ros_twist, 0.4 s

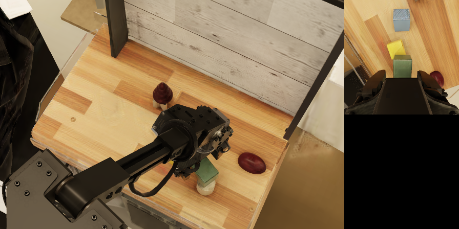R 242 -62 65, -1 1 -100, 90 -43 -2, 49. Camera 6 -139 864, 33 17 -93, 47 -88 0

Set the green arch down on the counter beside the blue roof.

twist: {linear: {x: 0.006, y: 0.002, z: -0.010}, angular: {x: -0.02, y: -0.02, z: 0.00}}
gripper: {position: 0.051}
